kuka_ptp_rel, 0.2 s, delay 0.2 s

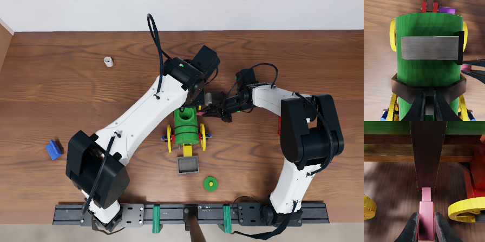R joints 9 122 69 -29 -55 -79, 353 -59 48, -4 83 -56, 100 4 -2, 11. L joints -36 111 100 -66 -9 -40, 347 19 176, 27 2 -96, 6 -100 0, 7. Camera 56 27 794, 34 0 -94, 0 -100 0

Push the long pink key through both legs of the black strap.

R: PTP_REL {A1 0.10, A2 -0.06, A3 -0.09, A4 0.19, A5 0.00, A6 0.20}
R: GRIP(0.0)
L: GRIP(0.0)
